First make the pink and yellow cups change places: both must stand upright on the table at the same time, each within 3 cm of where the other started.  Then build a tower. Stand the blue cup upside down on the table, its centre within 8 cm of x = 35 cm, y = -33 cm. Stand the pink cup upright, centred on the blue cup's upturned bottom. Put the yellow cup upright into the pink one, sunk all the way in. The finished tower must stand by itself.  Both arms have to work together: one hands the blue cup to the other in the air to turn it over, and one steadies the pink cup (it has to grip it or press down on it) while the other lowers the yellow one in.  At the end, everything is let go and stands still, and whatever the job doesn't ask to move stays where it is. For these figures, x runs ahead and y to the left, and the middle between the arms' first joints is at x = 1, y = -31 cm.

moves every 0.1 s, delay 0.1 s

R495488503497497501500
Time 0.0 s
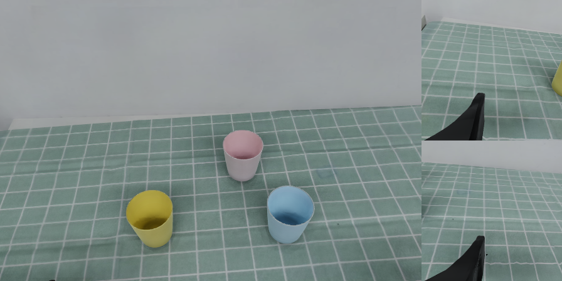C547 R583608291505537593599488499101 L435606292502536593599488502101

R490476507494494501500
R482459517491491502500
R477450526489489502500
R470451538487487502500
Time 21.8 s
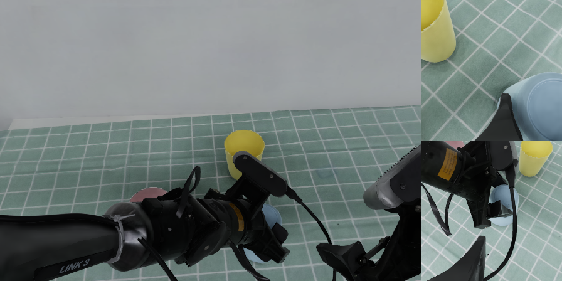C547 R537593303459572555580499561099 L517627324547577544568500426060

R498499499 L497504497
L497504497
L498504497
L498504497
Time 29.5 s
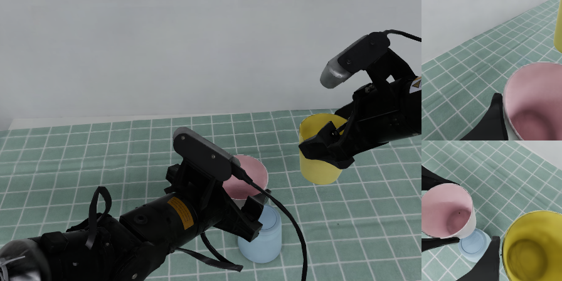C547 R536582325452576544567499574075 L514601326563546562570500429073

R503478433502480505490 L519505494496505504490
R500485446502483504490 L508504496498502502490
R498493467500490503490 L502501498
R497499481499494502490
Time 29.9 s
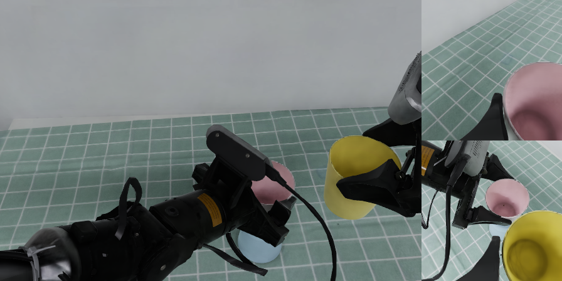C547 R537576311443572539555498583075 L517602324564549559568500427073

R497501490498497502490
R498502492
R498502492
R497502492
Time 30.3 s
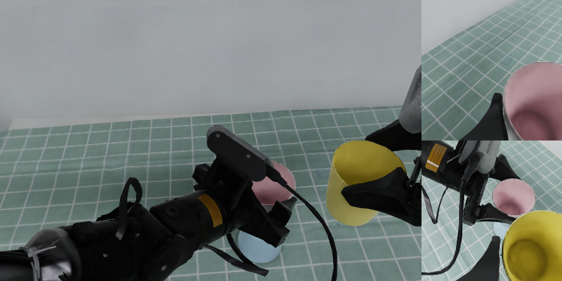C547 R537576310442572538554499584075 L517602324564549559568500427073

R498502494
R498501496
R499500498
hold
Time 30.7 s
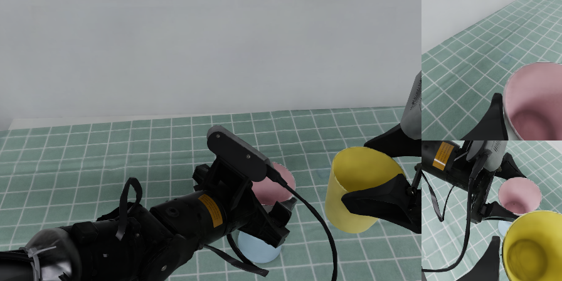C547 R536577309441572536553501585075 L517602324564549559568500427073

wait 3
L501502501
L502506501
L502507501
L502508501
L501506501
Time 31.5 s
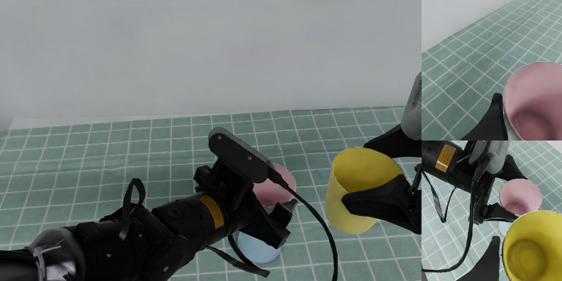C547 R536577308441572536553501585075 L518604324564549559568500426073

L501505501
L500504500500500500518
L500504500500500500518
L500506500503500497513
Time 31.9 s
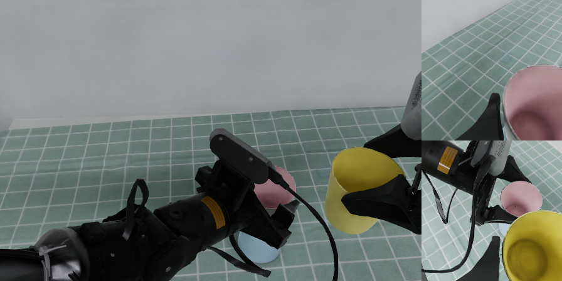C547 R536577308441572536553501585075 L518604325564549559568500426088

L500509500506500493500
L499513499509500490500
L499515498510500489500
L499513498511501488500
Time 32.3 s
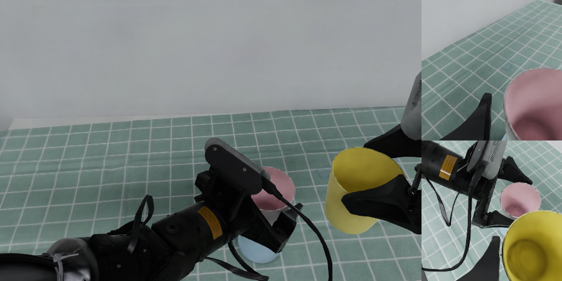C547 R536577308441572536553501585075 L518606325568537564568501427089

L499512498511501487500
L499510497510501488500
L498509498509500489500
L498506498506500493491
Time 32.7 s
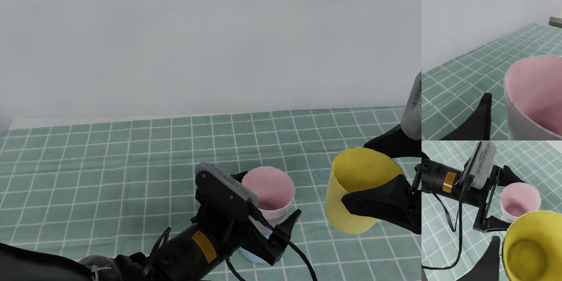C547 R536577308441572536553501585075 L519609325572520567568501427089

L498505498502500497491
L498504497500501499467
L498506497499501500472
L498506497499501500485
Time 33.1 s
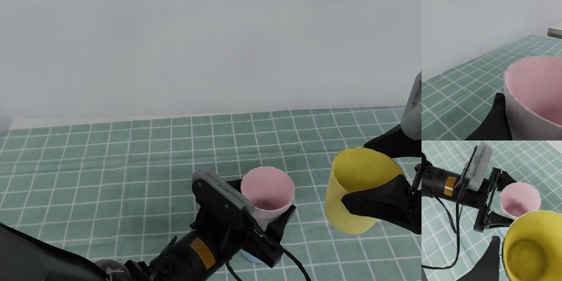C547 R536577308441572536553501585075 L519609326572515567568501427069

L498506498498500501485
L498506498498500501485
L498506498
L498505499
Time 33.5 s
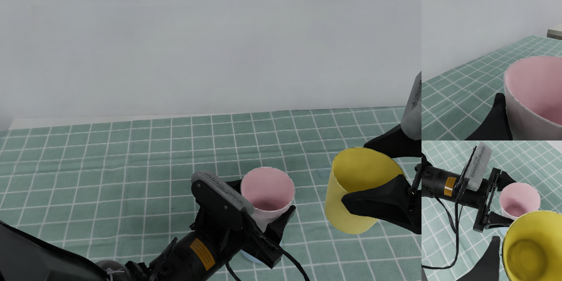C547 R536577308441572536553501585075 L519609325573514567568501427069

L498505499
L499505499
L499505499
L499504499
L499504499
L499504499
L499504499
L499504499
L499503500
L499503500
L499503500
L500502499
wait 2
R489500508499498499490
R478500515499495499490
R463501526499492499490
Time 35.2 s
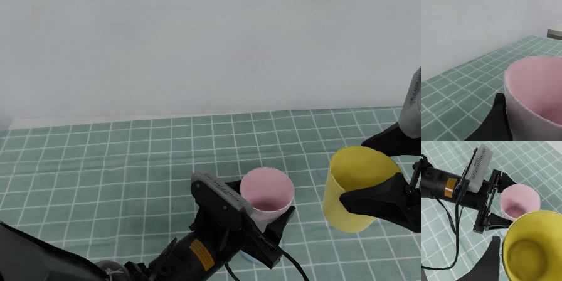C547 R533576310440572534550501586075 L519609325573514567568500427069

R454503535500491499490
R452507538501492499490
R454511537502494499490
R470523526502497499490
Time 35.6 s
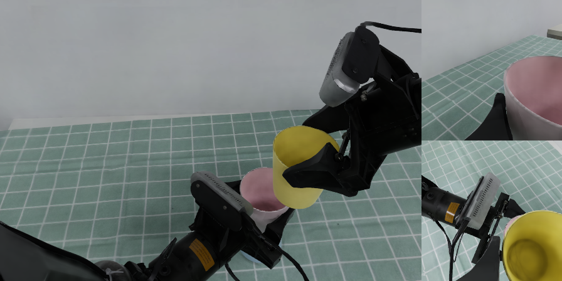C547 R518577320436572527541502591075 L519609325573514567568500427069

R484533516
R494539509
R498542505
R499540503
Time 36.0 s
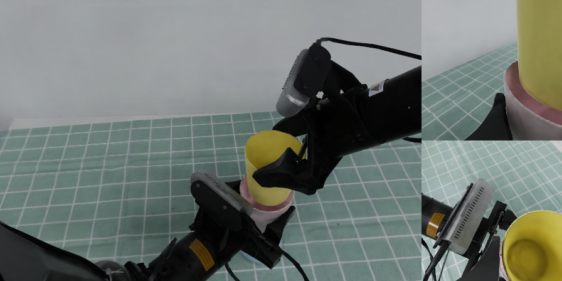C547 R514587323437572527540501592075 L519609325573514567568500427069

R499537502
R500530502
R500524502
R500516502
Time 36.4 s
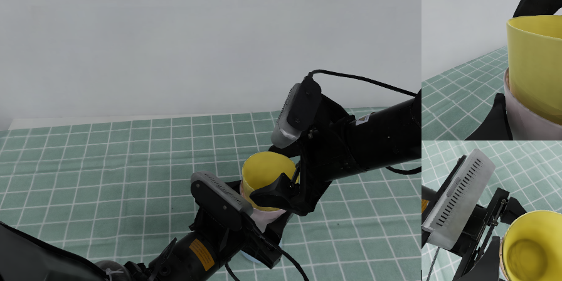C547 R514596323436572527540501592075 L519609325573515567568500427069

R501511502
R501508502
R502508502
R502508502
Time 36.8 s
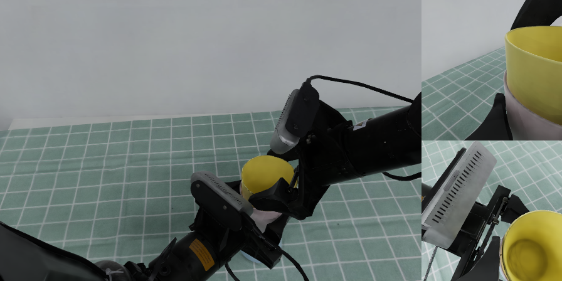C547 R514597323436572527540501592075 L519609325573515567568500427069

R501508502
R501507502
R501505502
R501503502
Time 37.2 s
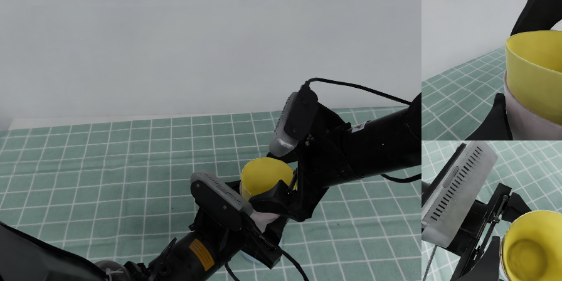C547 R514598323436572527539500592075 L519609325572515567568500427069

R501503501
R501502501
R501502501
R501502501
R501502501
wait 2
R501501501500500500514
R501501501500500500514
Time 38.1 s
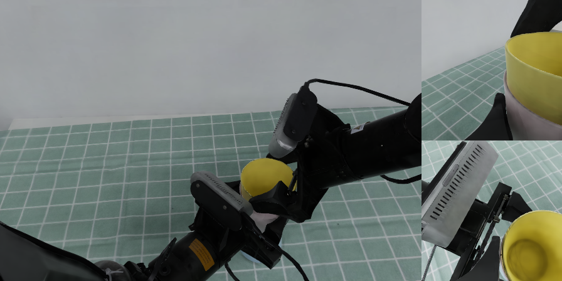C547 R514599323436572527540501592078 L519609325572515567568500427069

R505491499500501500510 L500501500500500500532
R508476494 L500501500500500500532
R524473485500505502512 L500499501501500499523
R539472478500510502512 L504483505505500495500
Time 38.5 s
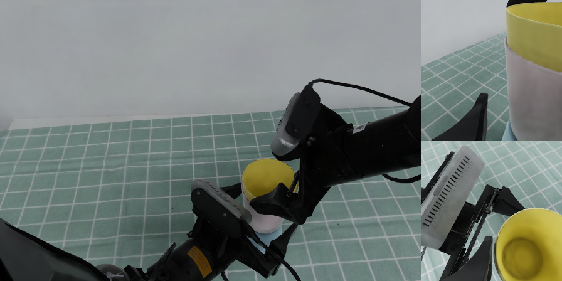C547 R519596323438572532546500589096 L517615324572522566568500427099

R549477472501515503507 L495478497505500495500
R552483470501517503500 L486478488504500496500
R543488474502515503500 L476480479500500500500
R533489481502512503500 L471482475496500504500
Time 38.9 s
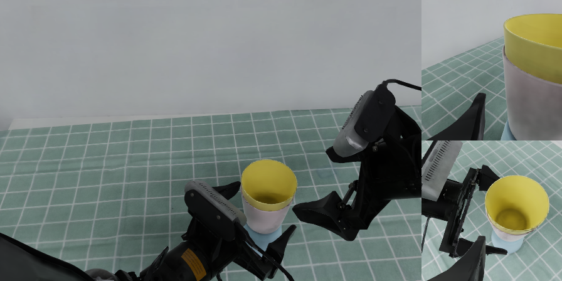C547 R533592316443570542560501580099 L514611320572520566568500426099

R518491489502506502500 L475485478493500508500
R508493493 L479489483490499511500
R502494495 L481492485489499512500
R500494495 L480494484488500512500
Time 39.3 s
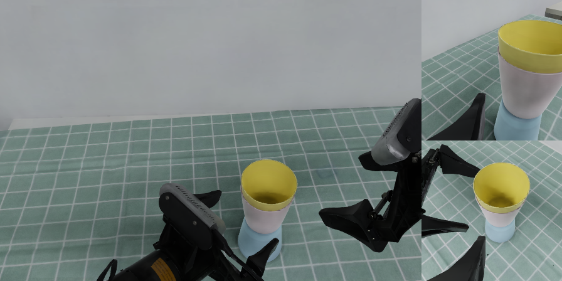C547 R538591315445569547565501576099 L506607312569536563567500426099

R499494495 L480493484490499511500
R499494495 L481492485491499510500
R499495495 L488491492495500506500
R499497496 L495492498
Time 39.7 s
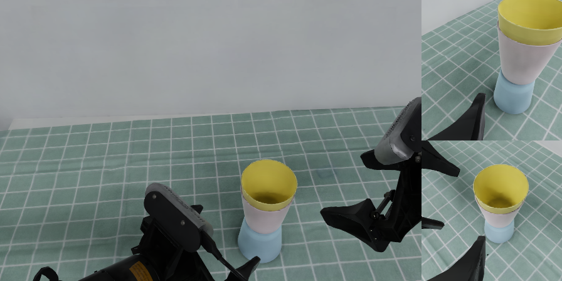C547 R538590314444568548565500576099 L500607307564550558567500426099

R499499497 L499492502
L501490504502499498500
L501489505502499498500
L501490505502499498500
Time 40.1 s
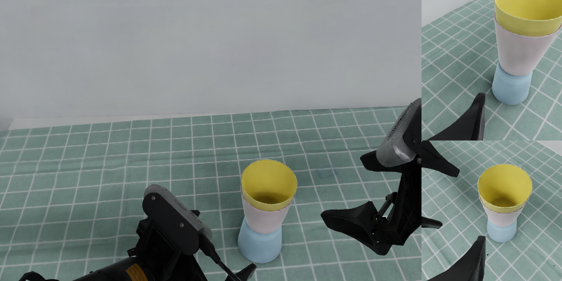C547 R538590313444568547564501576099 L500607306564551557567500425099

L501492504
L500496502
L500498501
hold
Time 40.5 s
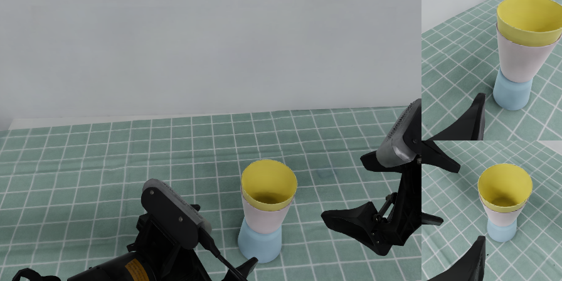C547 R538590313444568546564501576099 L500605307565549558567500426099

hold
hold
hold
hold
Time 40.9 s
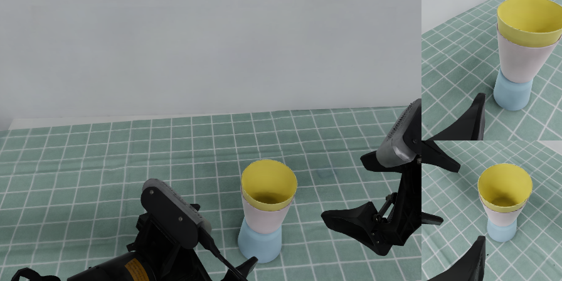C547 R538590313444568546564501576099 L500605307565549558567500426099

hold
hold
hold
hold
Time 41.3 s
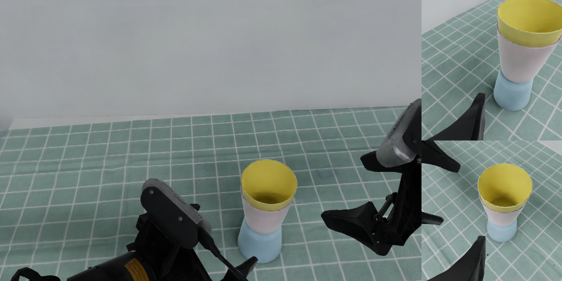C547 R538590313444568546564501576099 L500605307564549558567500426099

hold
hold
hold
hold
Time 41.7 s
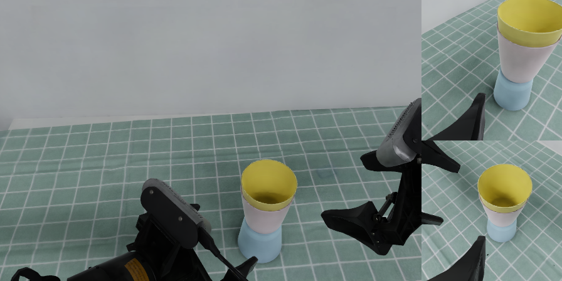C547 R538590313444568547564501576099 L500605307564549558567500426099

done
